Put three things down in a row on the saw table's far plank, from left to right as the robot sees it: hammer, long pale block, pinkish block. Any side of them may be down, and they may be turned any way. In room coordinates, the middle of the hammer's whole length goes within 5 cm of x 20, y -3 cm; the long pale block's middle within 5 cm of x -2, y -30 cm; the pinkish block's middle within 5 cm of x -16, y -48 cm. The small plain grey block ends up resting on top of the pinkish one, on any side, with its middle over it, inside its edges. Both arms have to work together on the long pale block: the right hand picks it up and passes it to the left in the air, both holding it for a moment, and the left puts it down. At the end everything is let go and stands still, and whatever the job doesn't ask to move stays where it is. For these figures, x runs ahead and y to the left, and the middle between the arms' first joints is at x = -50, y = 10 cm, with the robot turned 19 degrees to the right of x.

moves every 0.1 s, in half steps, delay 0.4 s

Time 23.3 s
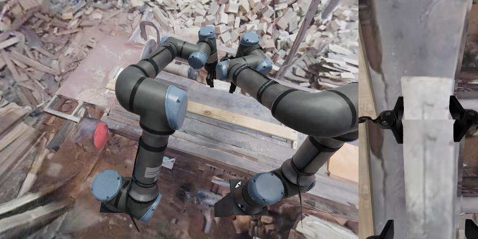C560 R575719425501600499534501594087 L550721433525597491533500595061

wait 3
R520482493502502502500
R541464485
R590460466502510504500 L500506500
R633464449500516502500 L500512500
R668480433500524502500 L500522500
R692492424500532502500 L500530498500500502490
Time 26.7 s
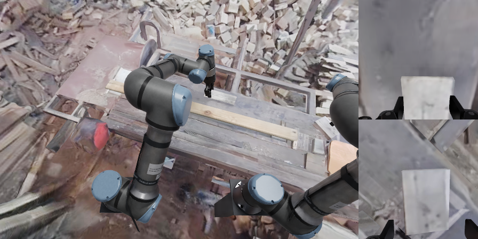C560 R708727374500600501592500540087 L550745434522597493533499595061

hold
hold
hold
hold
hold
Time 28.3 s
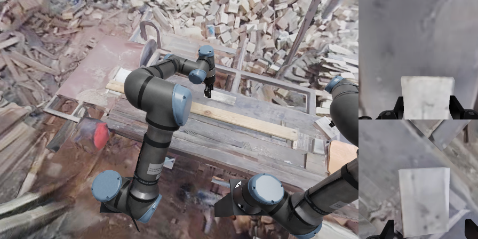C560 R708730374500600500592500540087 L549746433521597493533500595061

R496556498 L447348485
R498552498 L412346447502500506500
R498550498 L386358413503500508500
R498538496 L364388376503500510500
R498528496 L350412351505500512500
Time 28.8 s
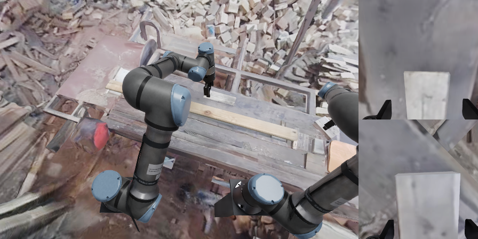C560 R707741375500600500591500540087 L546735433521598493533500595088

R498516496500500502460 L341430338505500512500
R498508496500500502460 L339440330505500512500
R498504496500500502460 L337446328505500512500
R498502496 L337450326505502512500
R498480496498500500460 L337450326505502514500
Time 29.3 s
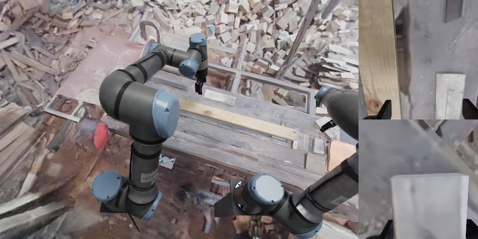C560 R707745375500600500591500540087 L526718416516599494533500595088

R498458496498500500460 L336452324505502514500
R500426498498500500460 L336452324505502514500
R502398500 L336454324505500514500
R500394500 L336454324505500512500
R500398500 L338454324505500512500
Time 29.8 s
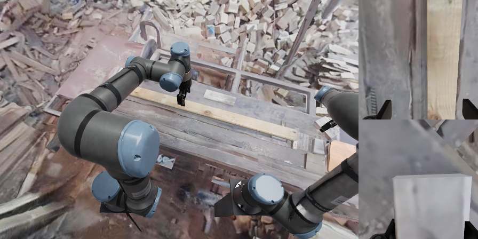C560 R707744375499600500591501540080 L502710390509599497533500594088

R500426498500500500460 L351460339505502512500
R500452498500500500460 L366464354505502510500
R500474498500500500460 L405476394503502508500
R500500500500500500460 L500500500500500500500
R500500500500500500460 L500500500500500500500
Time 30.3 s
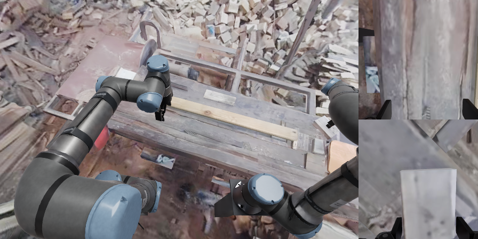C560 R707729375499600500591501541061 L477702365503600499534500594088

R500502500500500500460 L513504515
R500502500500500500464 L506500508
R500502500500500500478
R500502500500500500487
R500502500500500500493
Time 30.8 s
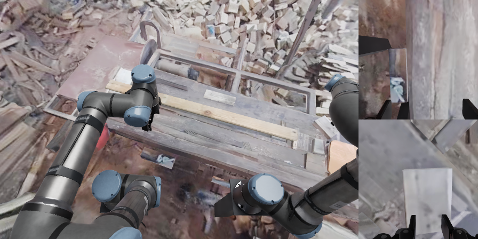C560 R707727375500600500591501541022 L471701359501600500534500594088

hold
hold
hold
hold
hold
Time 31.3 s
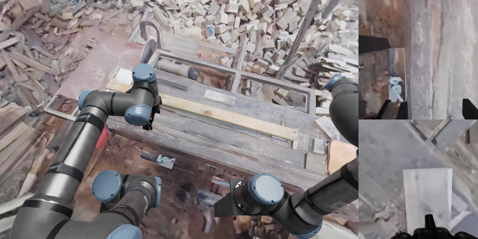C560 R707727375500600500591500541000 L472700359502600500534499594088

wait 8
R500508502500500500540
R500514502500500500540
R498522504500500500540
R498526504500500500540
R498528504500500500540
R498528504500500500540
R498528504500500500540
R500528504500500500540
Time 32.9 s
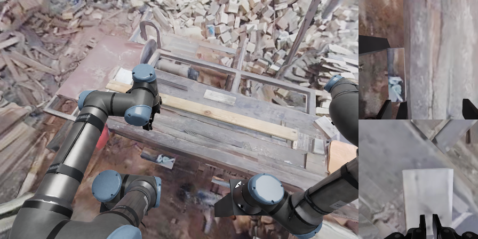C560 R707730375499600500591501541033 L472701359502600500534499594088

R500528506500500500537
R500530506500500500523
R500536504500500500510
R500544504500500500508
R500546502
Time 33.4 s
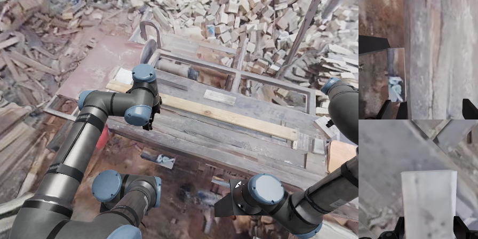C560 R706734375499600500591501541077 L472701359502600500534499594088

R500544502
R500542500
R500540500
R500540500
R500538500
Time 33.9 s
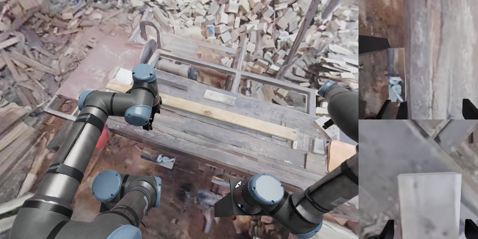C560 R706740376499600499591501541087 L472701359502600500534500594088

R500530500
R500520500
R500512500502500500460
R500506502502500500460
R500502502500500500460
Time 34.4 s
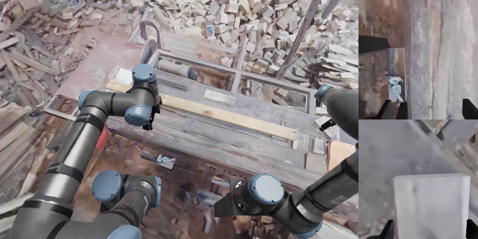C560 R706745376499600499591501541087 L472701359502600500534500594088

hold
R500500500500500500460
R500500500500500500460
R500500500500500500460
hold
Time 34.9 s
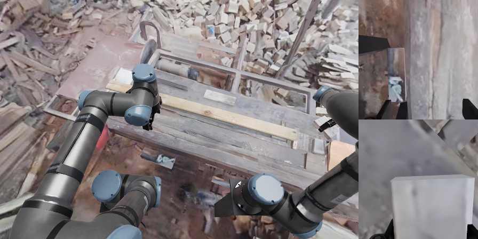C560 R706747376499600500591501541080 L472701359502600500534500594088

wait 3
R500484500
R500468500
R500444500
R502420502
R504404502
R502398502
R502404502
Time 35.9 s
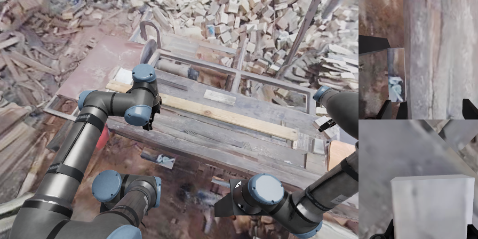C560 R706745376499600500591501541080 L472701359502600500534500594088

R502414502
R502436502
R502456502
R502472502
R502482500
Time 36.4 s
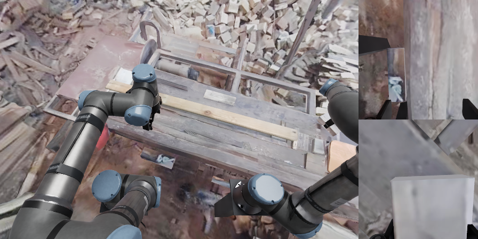C560 R706732376499600500591501541080 L472701359502600500534500594088

R502488500
R502494500
hold
hold
R500504500
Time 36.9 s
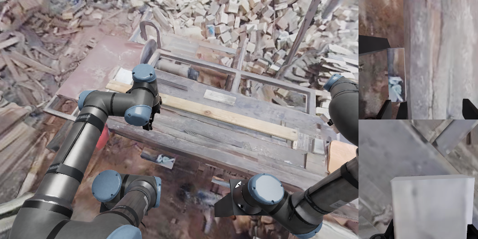C560 R706728376499600500591501541080 L472701359502600500534500594088

R500504500
R500504500
R500504500
R498504500
R498504498
R498504498
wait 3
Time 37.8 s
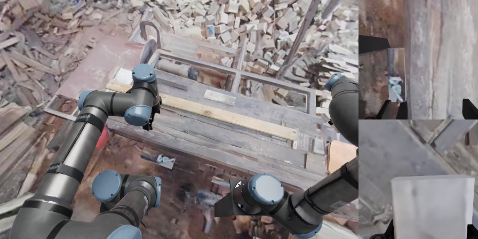C560 R707727376499600500591500541080 L472701359502600500534500594088

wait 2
R469498512500508500490
R435498524500516500490
R389498543500528498490
R351496558500536498490
R322496567500544498490
R306496572500548498490
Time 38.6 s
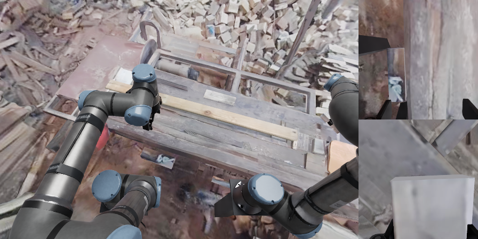C560 R703728377499600500592501538080 L472701359502600500534500594088

R296496575500550498490
R292496575500550500490
R290496576500552500490
R290496576500552500490
R288494576500552500490
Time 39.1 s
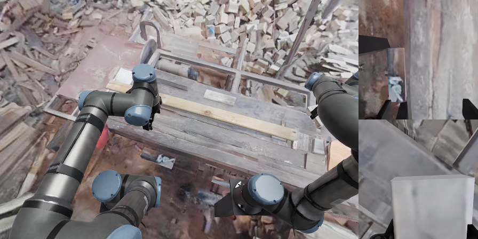C560 R680728386500600499598500520080 L472701359502600500534500594088

R289494578500552500490
R289498578500552500490
R289502578500552500490
R314538568500546500490
R339572558500538498490
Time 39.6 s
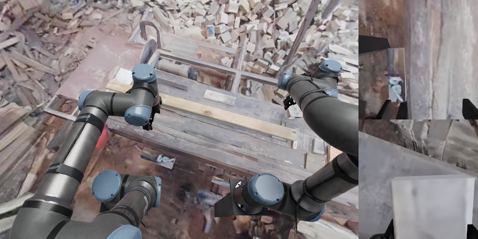C560 R649727397500600499600500493080 L472701359502600500534500594088

R388596539500526500490
R427610525500516500490
R461596513500510500490
R480580505
R490554503
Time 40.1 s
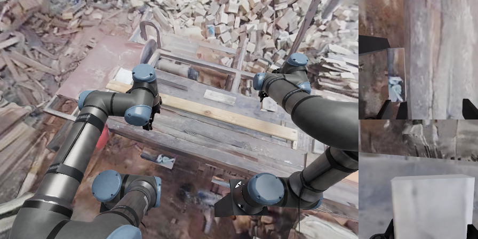C560 R621732408500600499595500469080 L472701359502600500534500594088

R496532500
R498518500
R498508500
hold
hold
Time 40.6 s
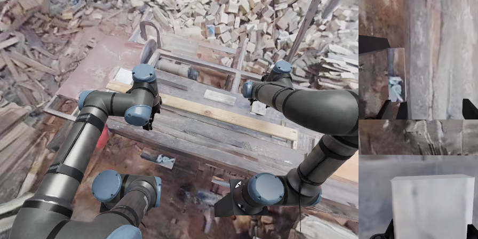C560 R617745409500600499594500466080 L472701359502600500534500594088

hold
hold
R500500500500500500514
R500500500500500500507
R500500500500500500507
R500500500500500500507
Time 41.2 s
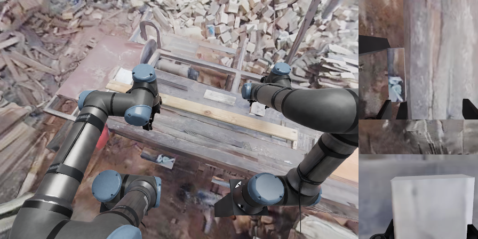C560 R616746409500600499594500465080 L472701359502600500534500594088

R500500500500500500507
hold
hold
hold
hold
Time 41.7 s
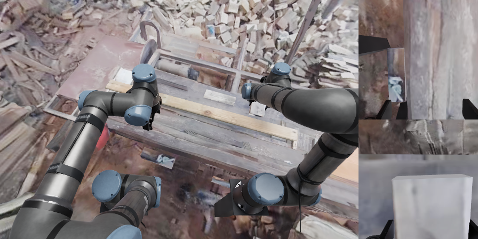C560 R616746409500600499594500465087 L472701359502600500534500594088

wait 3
R500486500
R500474500
R500458500
R500446504
R513414491502500500476
R525384478502500500476
R553360453502500500476
R576346429
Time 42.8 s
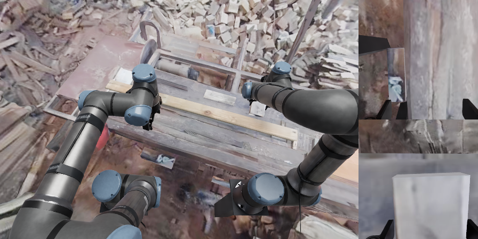C560 R616743409500600498594500465087 L472701359502600500534500594088

R606372399502498500489
R628402374
R645438356
R656466344
R660484337
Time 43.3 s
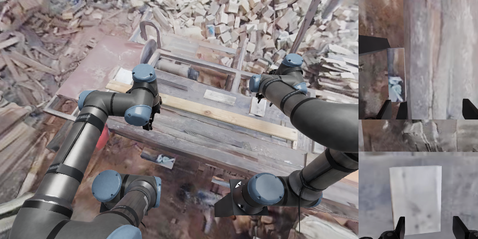C560 R625723401500600499594500465063 L472701359502600500534500594088

R662492335
R664496333
R664498333
R664498333
R664498335502500498500
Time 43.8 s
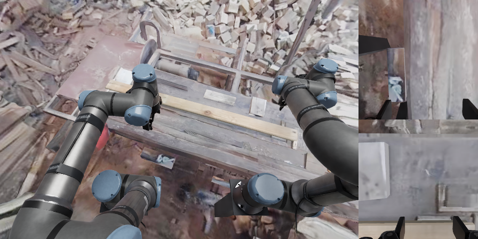C560 R646718381499600499594500466063 L472701359502600500534500594088

R647498350
R630498367
R594498406
R560498440
R534498468
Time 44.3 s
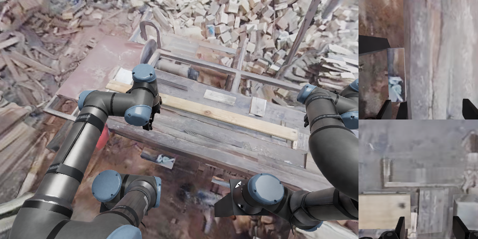C560 R672718355500600500594500466063 L472701359502600500534500594088

R519498485
R510498493
R506498498
R504498500
hold
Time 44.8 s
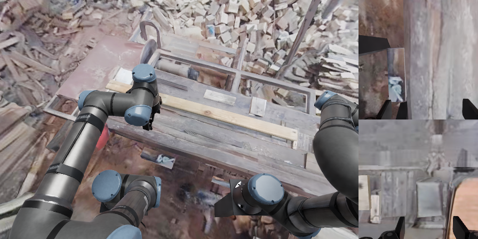C560 R681718345500600500594500466063 L472701359502600500534500594088

hold
hold
hold
hold
R505522518500498500500
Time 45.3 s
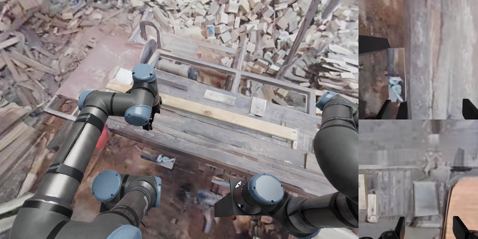C560 R682718345500600500594500466063 L472701359502600500534500594088

R510544535
R515574547
R517596553500496502500
R515602541
R508604528
R503584514
R500564506
R498548502
R498538500
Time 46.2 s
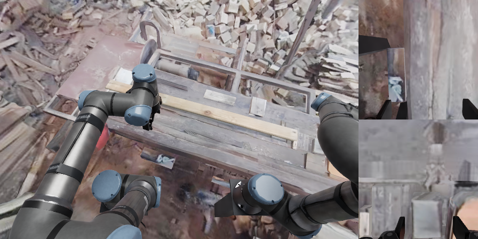C560 R684729352500600500595500468063 L472701359502600500534500594088

R498526498
R498518498
R496510498500500500460
R496506498500500500460
R498502498500500500460
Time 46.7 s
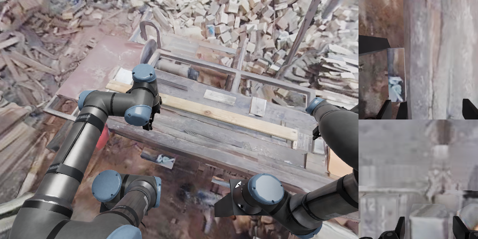C560 R685738353500600501595500468063 L472701359502600500534500594088

hold
R498480498500500500460
R498460498500500500460
R498432498500500500460
R502406502500500500460
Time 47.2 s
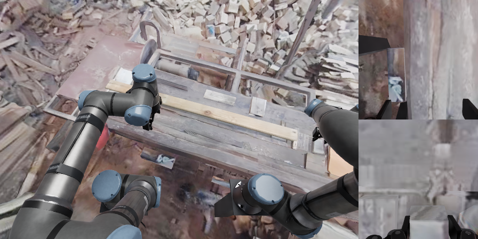C560 R684739353500600501595500468048 L472701359502600500534500594088

R502402502
R502404502
R502428502
R502450502
R502470502
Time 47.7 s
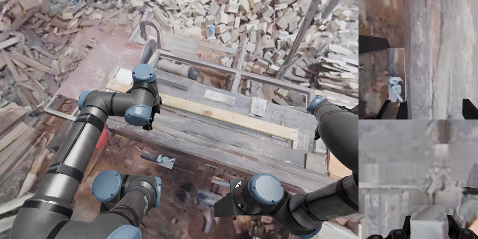C560 R684730353500600500595500468048 L472701359502600500534500594088

R502482502
R502490502
R500496502
R500500500
hold
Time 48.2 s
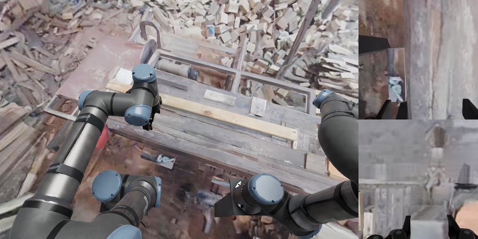C560 R684723353499600500595501468048 L472701359502600500534500594088

R500504500
R500504500
R500504500
R500506498
R498506498
R498504498
hold
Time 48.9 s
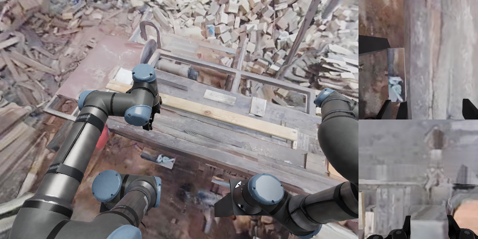C560 R684722353500600501595500468048 L472701359502600500534500594088

hold
hold
hold
R475498524
R451498547502500498490
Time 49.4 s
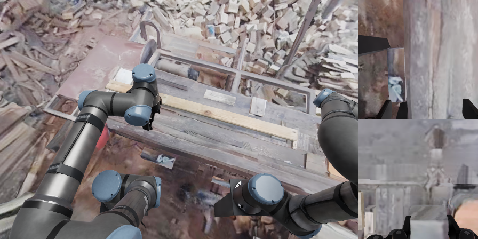C560 R684723353500600500595500468048 L472701359502600500534500594088

R415498584504502498490
R387496611508502497490
R364496633508502497490
R351496646510502497490
R343496650510502497490
R340496655510502497490
R338496655510502495490
R338494655508502495490
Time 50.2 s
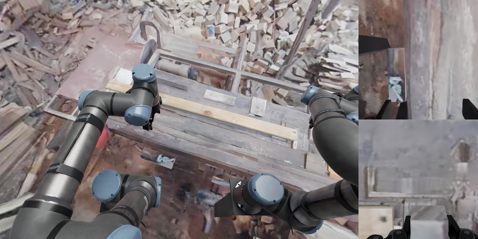C560 R669723368501600503594500467048 L472701359502600500534500594088

R338496655508502495490
R338496657508502497490
R340500657510500497490
R342508654510500497490
R374532622508500497490
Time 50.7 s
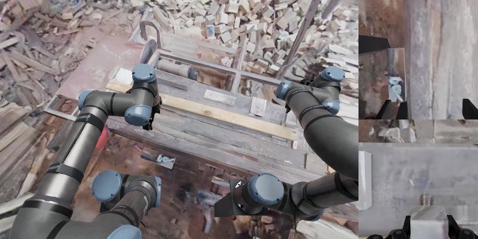C560 R643722393503600507594500466048 L472701359502600500534500594088

R408554592506500498490
R444558558
R468556532
R485542517
R492528506
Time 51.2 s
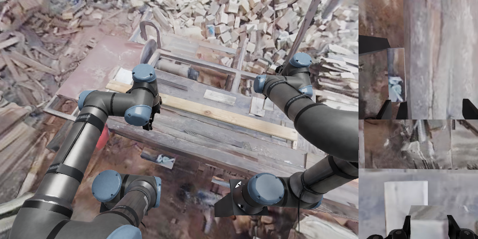C560 R622725413504599511594500466048 L472701359502600500534500594088

R498516504
R498508502
hold
hold
hold
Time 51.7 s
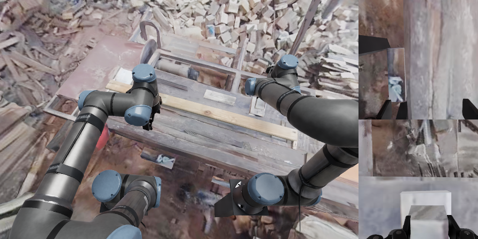C560 R619731416504599512594500466048 L472701359502600500534500594088

hold
hold
R502498500500500500522
R502498500500500500522
R502498500500500500522
R500500500500500500522
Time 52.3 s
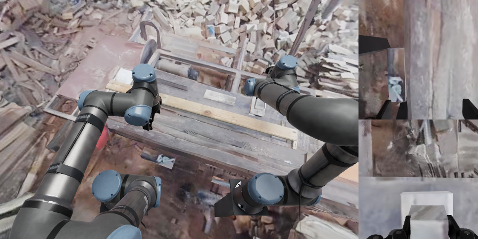C560 R619732416504599512594500466048 L472701359502600500534500594088

R500500500500500500518
hold
hold
hold
hold
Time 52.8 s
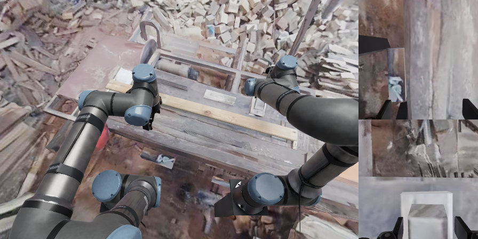C560 R619732416504599512594500466070 L472701359502600500534500594088

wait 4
R500470500
R500442500
R506396494498500502500
R511360485496500502500
R528340466488500505500
R541332447482500507500
R546350441480500507500
R548370437480500507500
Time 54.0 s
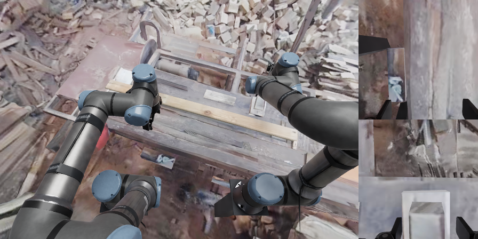C560 R620724416504599511594500466070 L472701359502600500534500594088

R535408452486500505500
R524442468490500503500
R513466481
R505482492
R502492496
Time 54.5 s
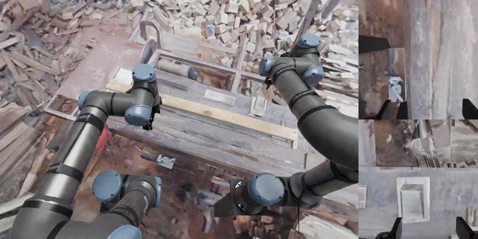C560 R626702408501600503594500466070 L472701359502600500534500594088

R502496498
hold
hold
hold
hold
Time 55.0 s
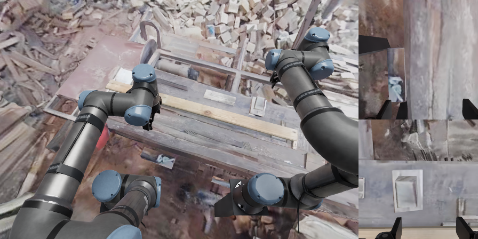C560 R627698406501600500594500466070 L472701359502600500534500594088

hold
hold
hold
hold
hold
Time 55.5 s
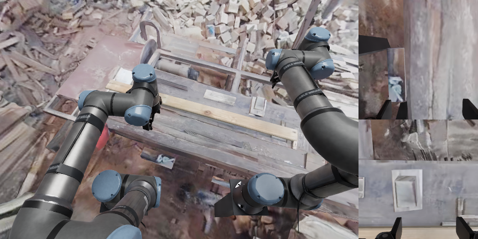C560 R627698406500600500594500466070 L472701359502600500534500594088

hold
hold
hold
hold
hold
